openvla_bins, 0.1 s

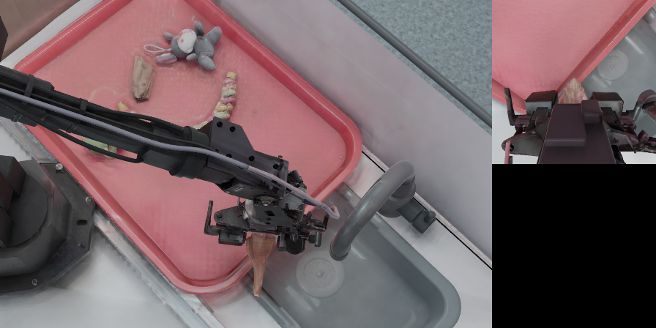R 17 80 750, -1 41 91, 99 10 -3, 33. Camera 787, 0 -41 -91

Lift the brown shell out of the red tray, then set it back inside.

128 110 137 128 129 128 0
